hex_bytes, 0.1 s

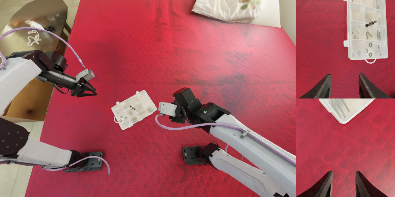R 124 541 121, -26 93 26, 17 -22 96, 27. L -280 480 209, 61 79 -7, 46 -42 -78, 33. Camera 633, 0 94 34, 100 0 0

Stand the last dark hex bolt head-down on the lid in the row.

7458727E27856D378AB13800800800800800800A43
